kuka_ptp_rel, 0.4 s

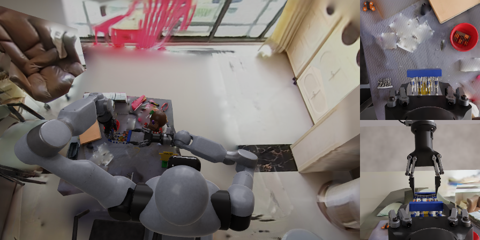R joints -10 72 -49 91 53 2 -24, 377 308 240, 0 100 0, 100 0 0, 71. L joints 77 55 -20 -106 126 0 -55, 379 396 245, 1 0 -100, 100 -1 1, 61. Camera -130 -1 1291, 52 3 -86, 8 -100 1

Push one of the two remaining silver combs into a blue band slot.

R: GRIP(54.7)
L: PTP_REL {A1 -0.02, A2 -0.20, A3 1.26, A4 0.94, A5 0.54, A6 1.47, A7 -0.06}
L: GRIP(48.3)
